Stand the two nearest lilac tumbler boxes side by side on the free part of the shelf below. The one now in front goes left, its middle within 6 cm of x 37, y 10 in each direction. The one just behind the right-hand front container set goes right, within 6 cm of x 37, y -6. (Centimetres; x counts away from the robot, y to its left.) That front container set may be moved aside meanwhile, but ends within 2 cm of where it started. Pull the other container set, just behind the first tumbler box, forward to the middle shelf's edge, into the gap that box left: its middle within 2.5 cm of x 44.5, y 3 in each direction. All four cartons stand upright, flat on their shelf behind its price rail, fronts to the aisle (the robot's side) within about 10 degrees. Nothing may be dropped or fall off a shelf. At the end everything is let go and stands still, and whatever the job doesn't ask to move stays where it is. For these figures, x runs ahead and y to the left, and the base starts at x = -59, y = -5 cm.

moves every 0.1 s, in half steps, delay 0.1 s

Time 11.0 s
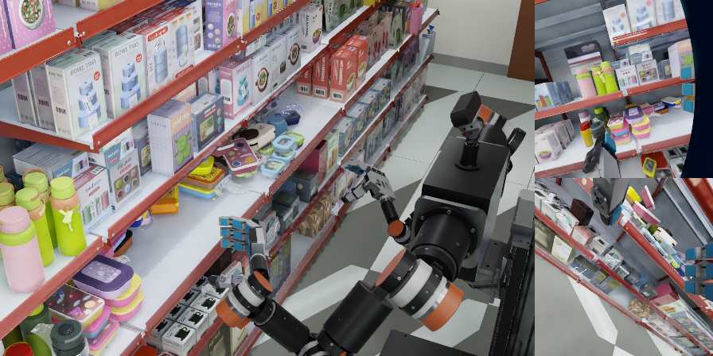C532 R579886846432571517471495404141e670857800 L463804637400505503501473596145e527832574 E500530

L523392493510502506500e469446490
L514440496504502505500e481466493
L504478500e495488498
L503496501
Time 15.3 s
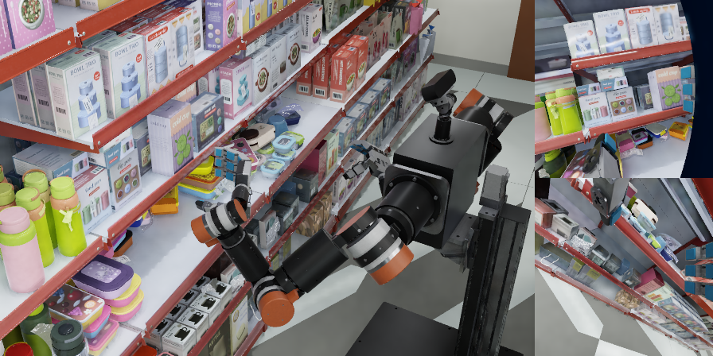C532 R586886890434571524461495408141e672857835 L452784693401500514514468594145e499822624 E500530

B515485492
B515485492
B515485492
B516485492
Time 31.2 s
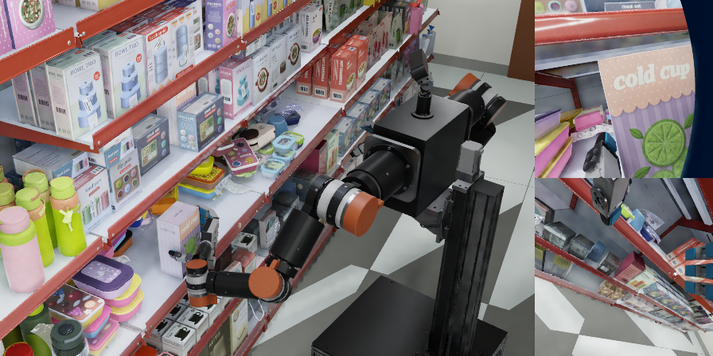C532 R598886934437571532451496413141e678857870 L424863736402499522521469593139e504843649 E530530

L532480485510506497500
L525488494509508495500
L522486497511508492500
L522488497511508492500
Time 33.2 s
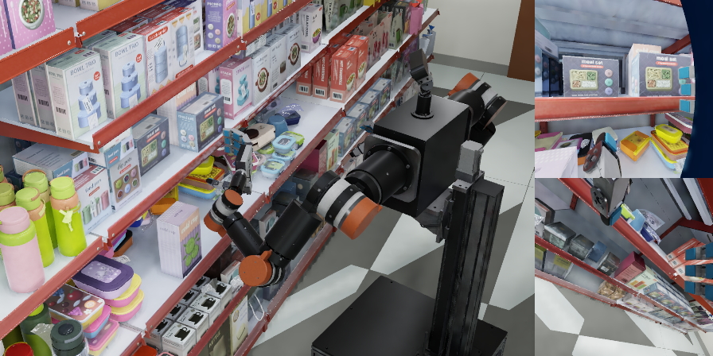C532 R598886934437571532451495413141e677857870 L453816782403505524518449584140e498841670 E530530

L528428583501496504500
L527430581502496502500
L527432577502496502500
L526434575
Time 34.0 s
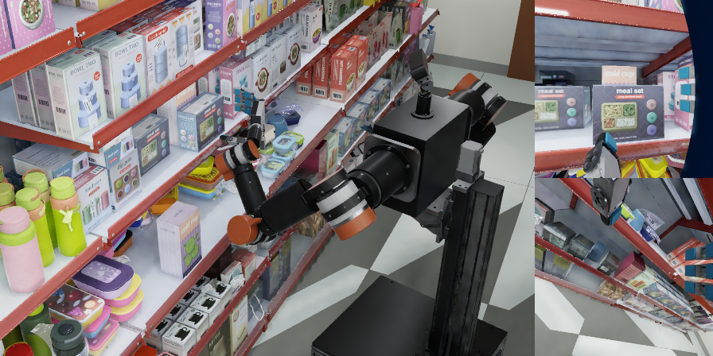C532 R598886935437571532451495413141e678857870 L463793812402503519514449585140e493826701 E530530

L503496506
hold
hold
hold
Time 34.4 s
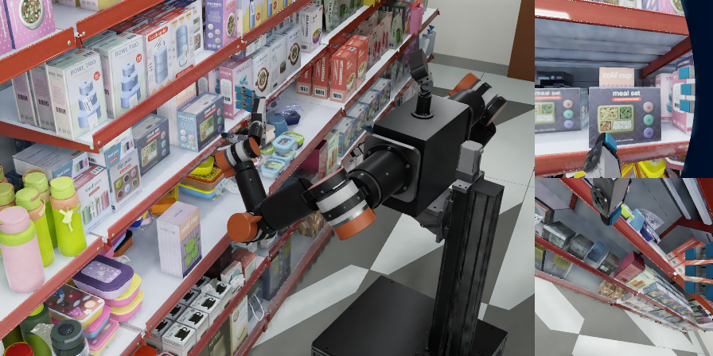C532 R599886935437571532451495413141e678857870 L464792814402503519515449585140e493825703 E530530

L489500506500494500500
L477500511502490500500
L478500513502492500500
L480500513500492498500
L478498513500490500500
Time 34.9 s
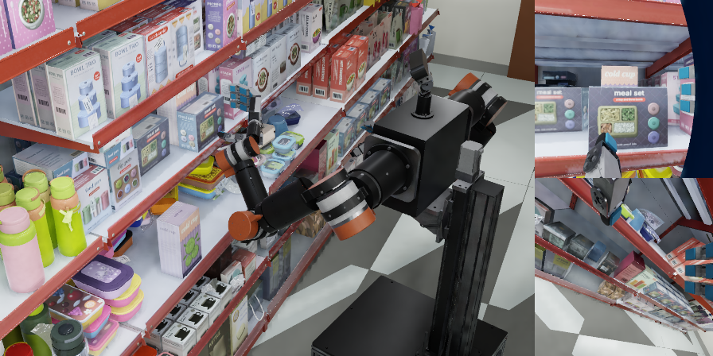C532 R599886935437571532451495413141e678857870 L459792816401504513509449585140e494825705 E530530

L478498513500490500500
L478500513500492500500
L478500513500492500500
L480500513500490500500
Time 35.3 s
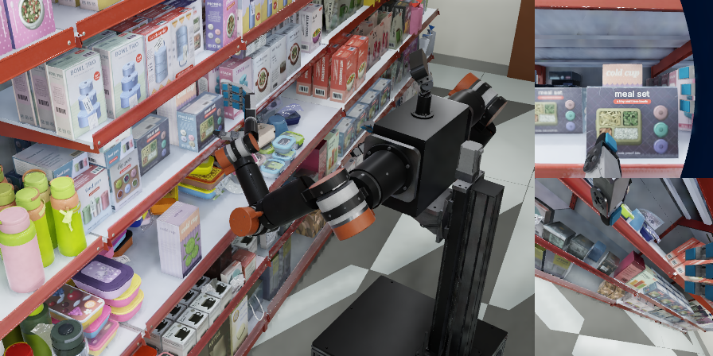C532 R599886935437571532451495413141e678857870 L454792819400504505503449586140e496823709 E530530

L479498511500490500500
L477500511500492500500
L475498512502492500500
L480500499502494500500
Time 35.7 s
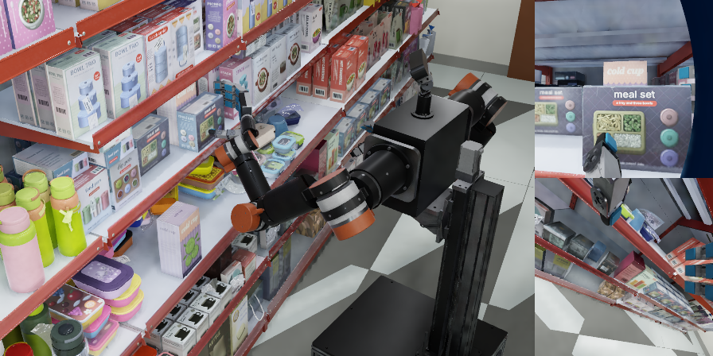C532 R599886935437571532451495413141e678857870 L449792822400504498497449586140e497821713 E530530

L482500486500496500500
L483500478
L488500475
L488500475
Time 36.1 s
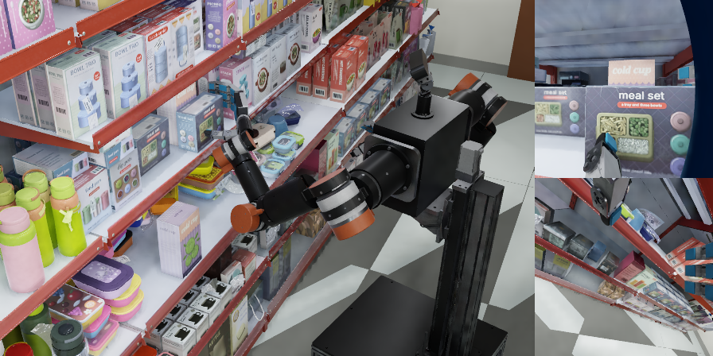C532 R599886935437571532451495413141e678857870 L445792819400504496494448586142e496822712 E530530

L488500475
L488500473
L488500473
L488502475
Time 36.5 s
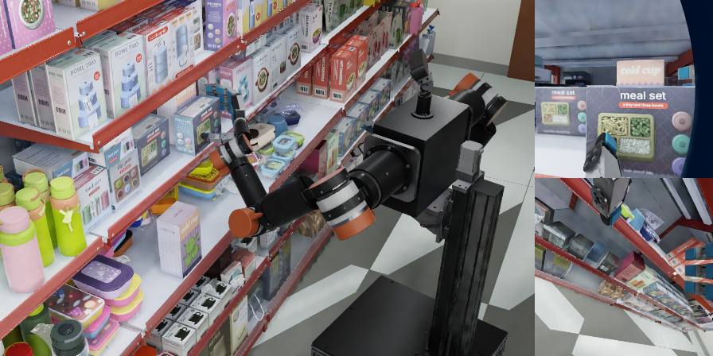C532 R599886935437571532451495413141e678857870 L443792813400504496494448586143e494823707 E530530

L488502475
L488500475
L488500475
L486500476
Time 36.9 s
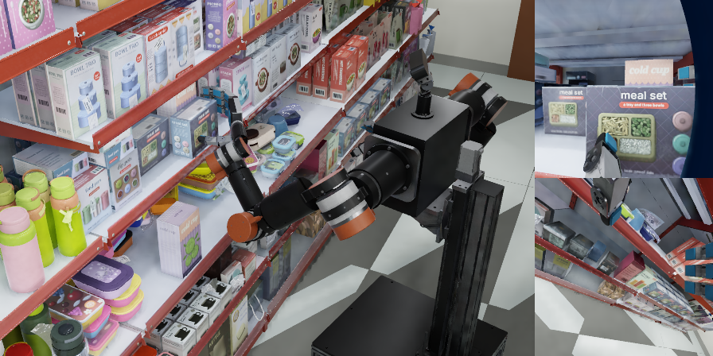C532 R599886935437571532451495413141e678857870 L441792808400504496494448586143e492824703 E530530

L486500476
L488500475
L486502476
L486502476
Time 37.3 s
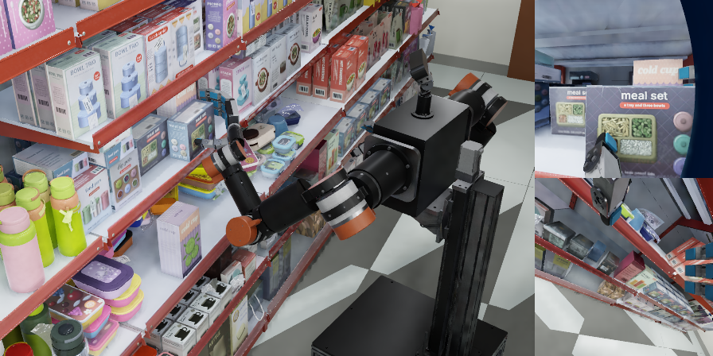C532 R599886935437571532451495413141e678857870 L438792803400504496494448585143e490824699 E530530

L488500475
L488500475
L486500476
L486500476
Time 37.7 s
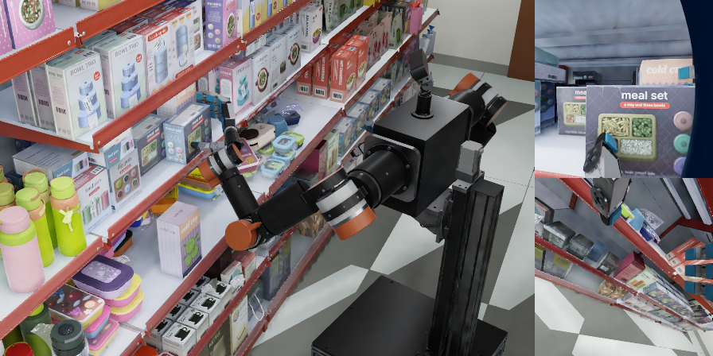C532 R599886935437571532451495413141e678857870 L435792797400504496494448586143e489825695 E530530

L486500476
L486502476
L488502475
L488500473
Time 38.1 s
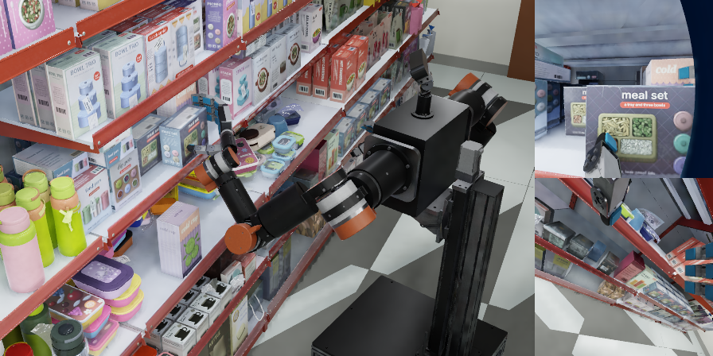C532 R599886935437571532451495413141e678857870 L433792792400504496494448585143e488825690 E530530

L486500476
L486500476
L488500475
L486502476
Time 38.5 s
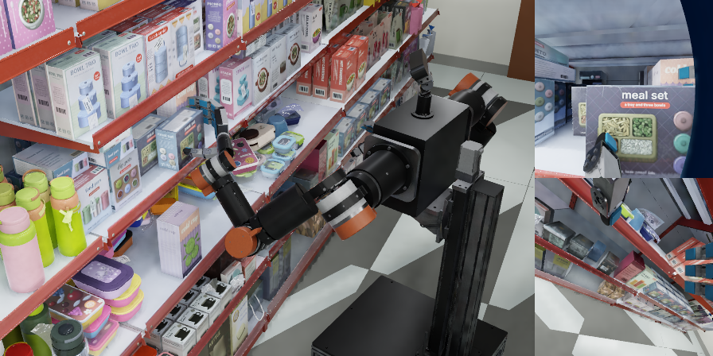C532 R599886935437571532451495413141e678857870 L430792787400504496494448586143e487826686 E530530

L486502476
L488500475
L488500475
L486500476
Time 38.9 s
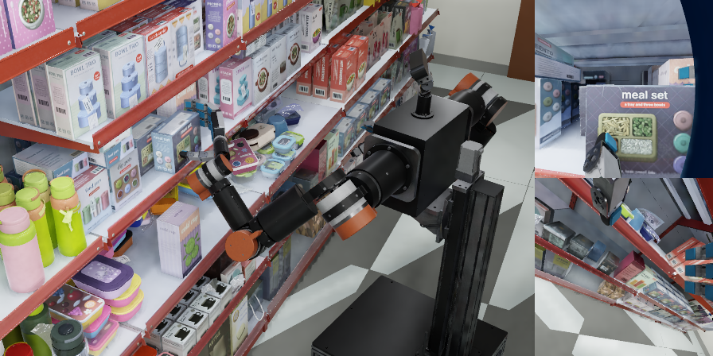C532 R599886935437571532451495413141e678857870 L428792781400504496494448586143e486826682 E530530

L486500476
L488500475
L488502475
L486502476
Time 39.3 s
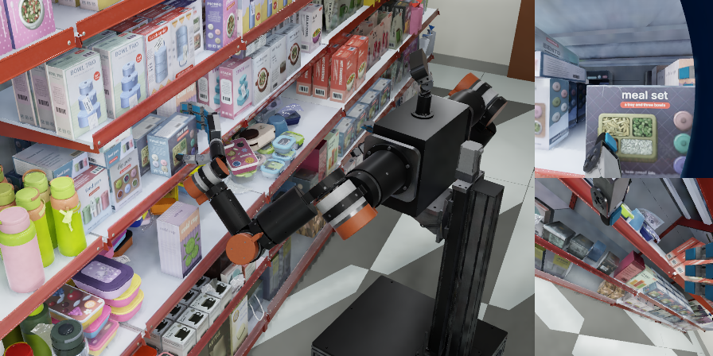C532 R599886935437571532451495413141e678857870 L425792776400504496494448586143e486826678 E530530

L486500476
L486500476
L488500475
L489502477
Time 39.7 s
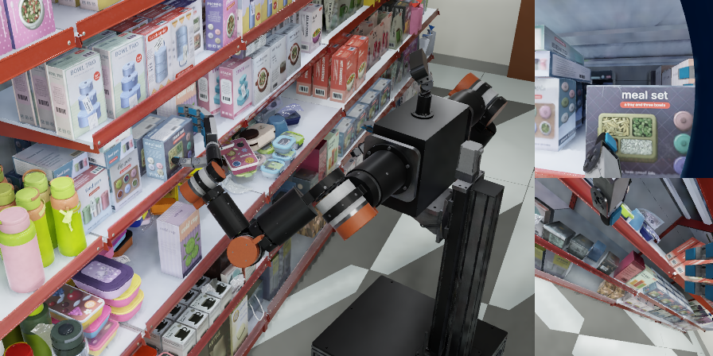C532 R599886935437571532451495413141e678857870 L422792771400504496494448586143e485826675 E530530

L489502479
L492500485
L516478498
L537456507
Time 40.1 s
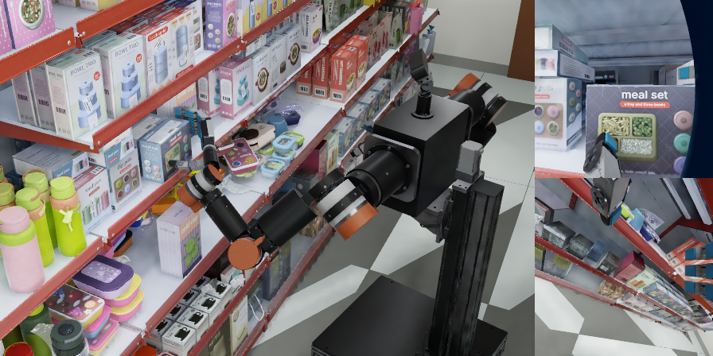C532 R599886935437571532451495413141e678857870 L421791767400504496494449586143e485825672 E530530

L529464506
L517478504
L507490503
hold
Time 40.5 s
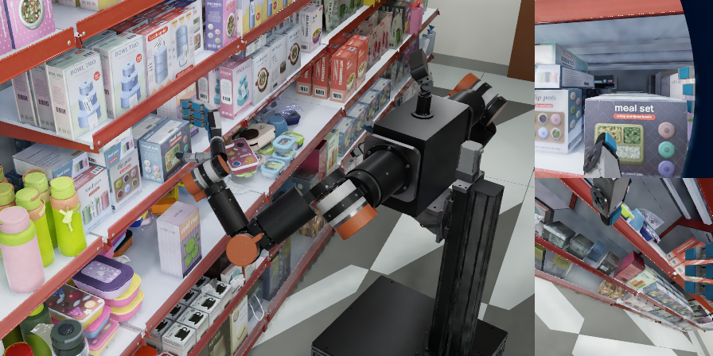C532 R599886935437571532451495413141e678857870 L427785768400504495494448585142e483822672 E530530

hold
hold
L505502521498502500500e498496516
L521506576492508499500e499486561
L549504636484516502500e499466605
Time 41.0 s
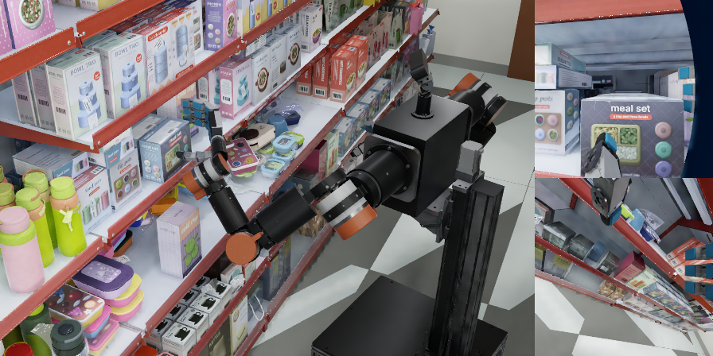C532 R598886935437571532451495413141e678857870 L427786772400504496495450587142e483821676 E530530

L581492669479522509500e505448624
L595484655478524515500e511442612
L574482601484516514500e510454573
L531492538495506505500e506480527
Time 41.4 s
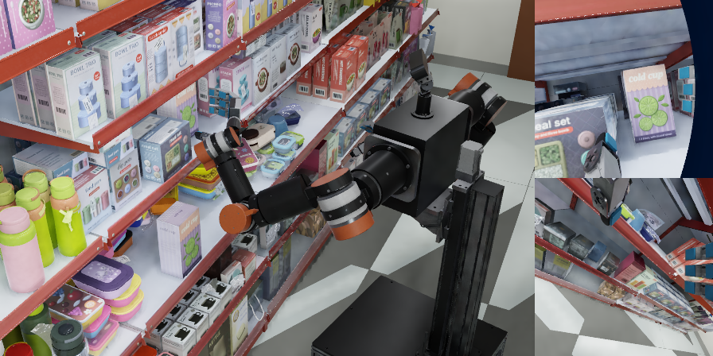C532 R598886935437571532451496413141e678857870 L443785804401497511511465593142e484812697 E530530

L507496507
hold
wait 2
L489500506
L477500511
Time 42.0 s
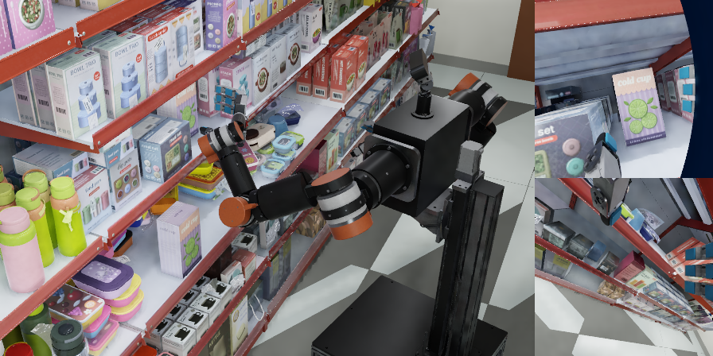C532 R599886935437571532451496413141e678857870 L445785807401496513514466593142e485810701 E530530

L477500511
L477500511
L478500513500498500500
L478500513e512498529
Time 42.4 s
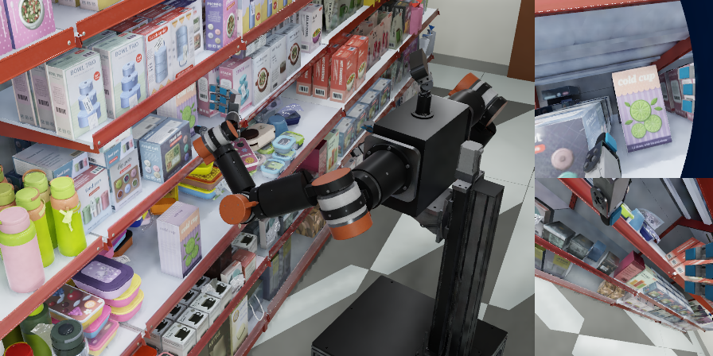C532 R599886935437571532451496413141e678857870 L440785810401496513513466593142e485808704 E530530

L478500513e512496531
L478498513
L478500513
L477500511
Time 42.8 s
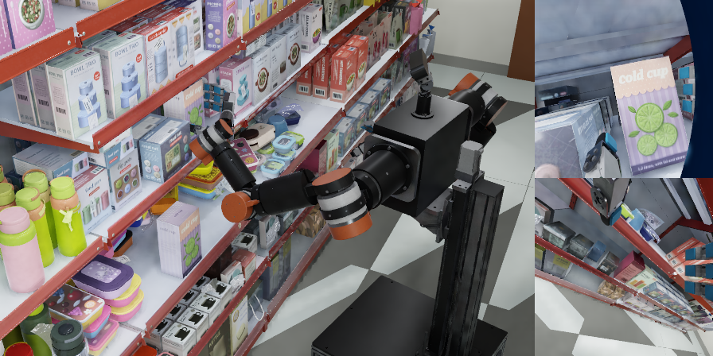C532 R599886935437571532451495413141e678857870 L435785813401495512513466593142e487807709 E530530

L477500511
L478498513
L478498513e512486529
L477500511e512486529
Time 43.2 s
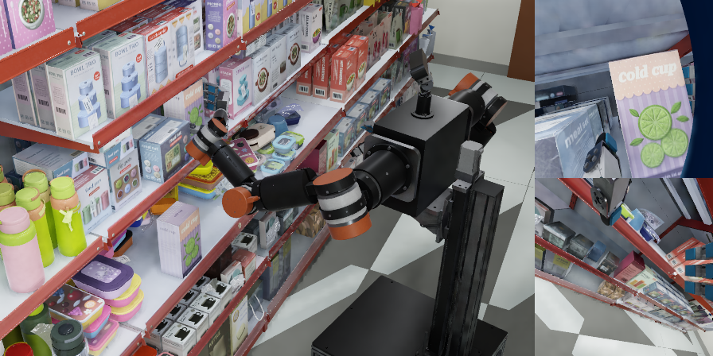C532 R599886935437571532451495413141e678857870 L430785815401495512513467593142e488803712 E530530

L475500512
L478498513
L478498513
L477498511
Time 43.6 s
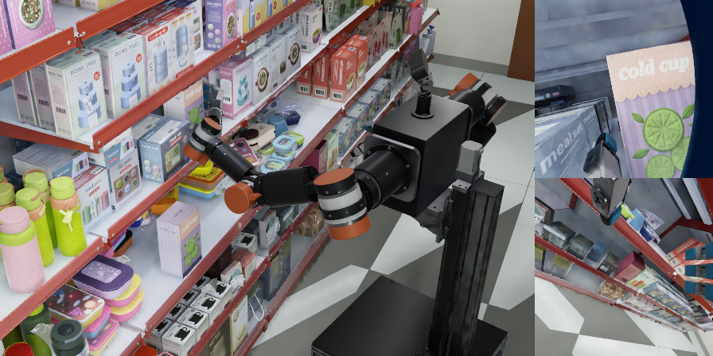C532 R599886935437571532451495413141e678857870 L424785818401495512513467593142e490799717 E530530

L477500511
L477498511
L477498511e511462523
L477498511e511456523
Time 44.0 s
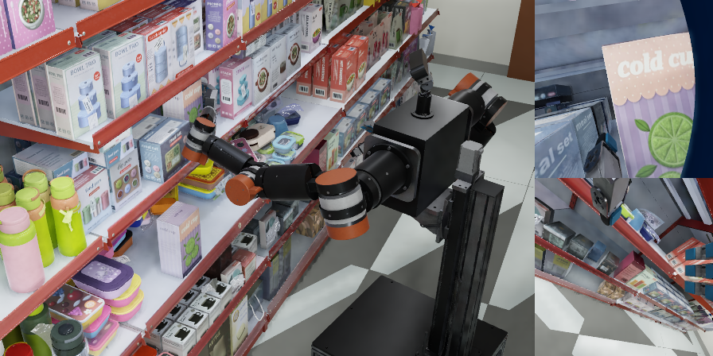C532 R599886935437571532451495413141e678857870 L419785820401495512513467593142e491792720 E530530

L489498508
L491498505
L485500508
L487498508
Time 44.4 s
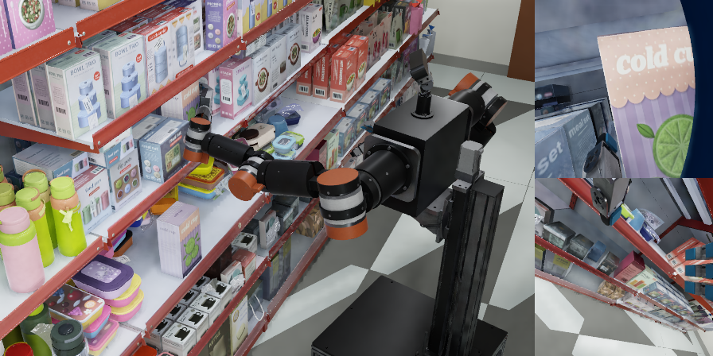C532 R599886935437571532451495413141e678857870 L415785822401495512513467594142e492784723 E530530

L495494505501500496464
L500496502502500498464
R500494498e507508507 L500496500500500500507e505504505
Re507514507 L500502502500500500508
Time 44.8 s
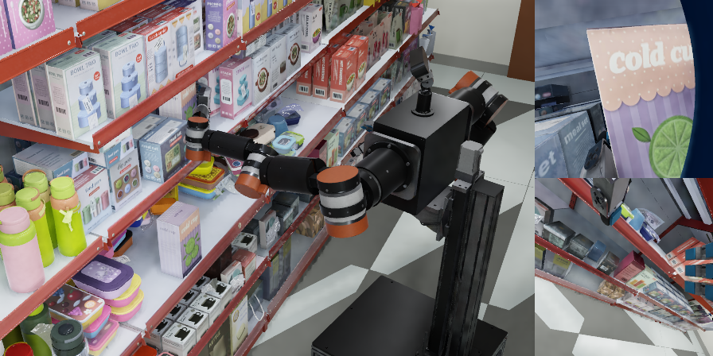C532 R599885935437571532451496413141e677856869 L414785823401495512513467594112e494780726 E530530

R500510502 L502498502502500500508
R500504500 L500500500500500500508
L513488492500500500507
L526476486500500500507
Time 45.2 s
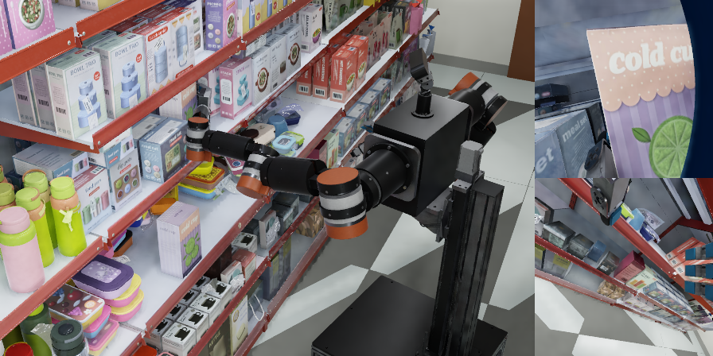C532 R599886935437571532451495413141e678857869 L415784822401496512512467593112e495781727 E530530

L529480488498500502507
L527480488500500500506
L513490492500498500506e502520500
L500502498500498500507e495510495
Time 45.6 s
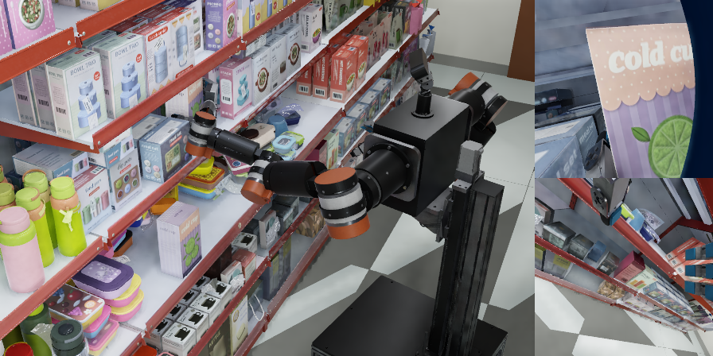C532 R599886935437571532451495413141e678857870 L421779820401496512513466593111e499788731 E530530

L495502497498500500507
L497500496500500500507
L495500497500498500507
L498502498500498500507
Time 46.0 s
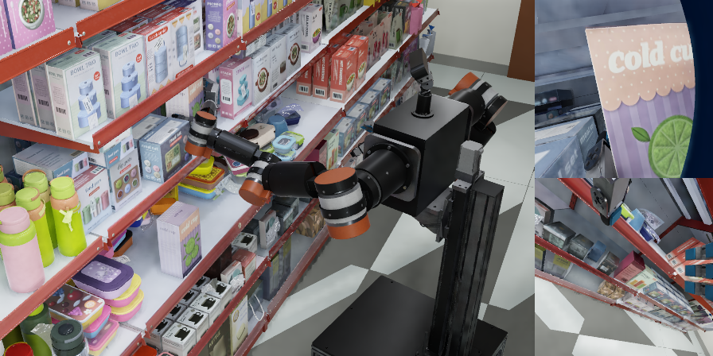C532 R599886935437571532451495413141e678857870 L421780820401496512513467593111e498789730 E530530

L498500498500500500507
L498502498500500500507
L500498498500500500507
L500502500500500500506
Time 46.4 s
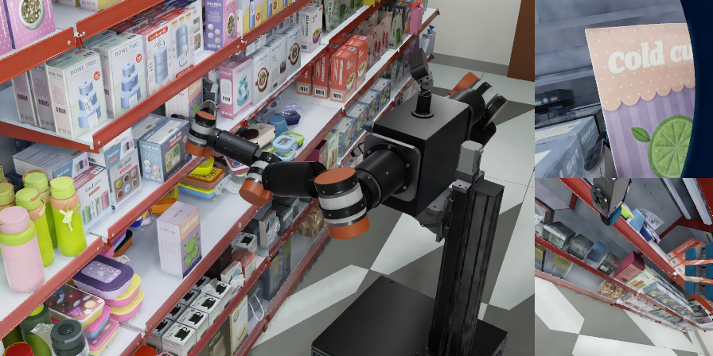C532 R599886935437571532451495413141e678857870 L420779820401496512513467593111e498789730 E530530

L500500500500500500506
L500502500500500500507
L500500500500500500507
L500502500500500500507
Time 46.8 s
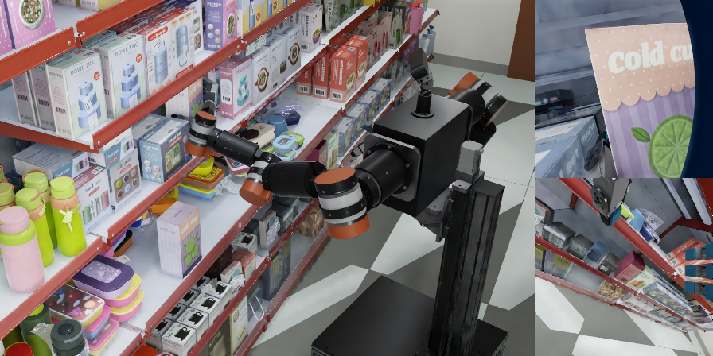C532 R599886935437571532451495413141e678857870 L420780820401496512512467593111e498789730 E530530

L500500500500500500507
L500502500500500500507
L500500500500500500507
L500502500500500500506
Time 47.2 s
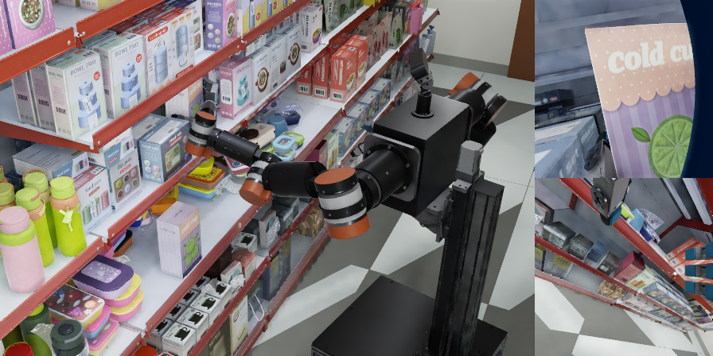C532 R599886935437571532451495413141e678857870 L420780820401496512512467593111e498790730 E530530

L500500500500500500506
L500502500500500500507
L500500500500500500508
L500502500500500500507
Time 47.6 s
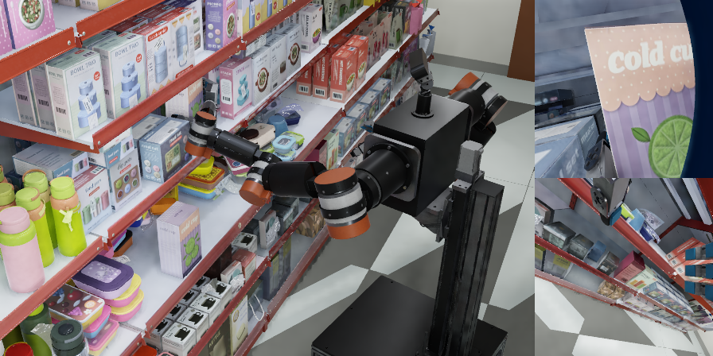C532 R599886935437571532451495413141e678857870 L420780820401496512512467593111e498790730 E530530

L500498500500500500506
L500502500500500500506
L500500500500500502507
L500502500500500500507
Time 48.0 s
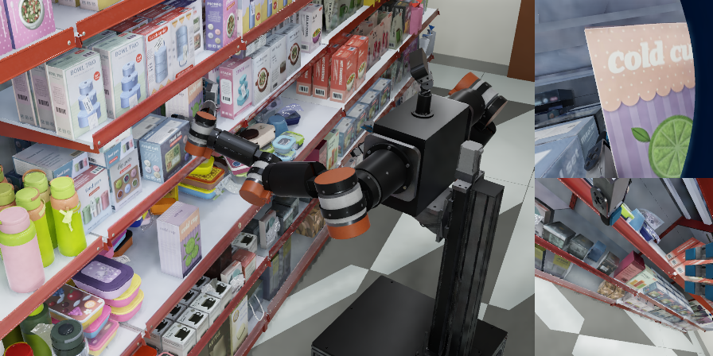C532 R599886935437571532451495413141e678857870 L420779820401495512513467593111e498790730 E530530

L500500500500500500506
L500500500500500500506
L500500500500500500507
L500500500500500500507
L504500499500500500506e500502500
L514496496502502498506e502510500
L527492492503508495507e502518500
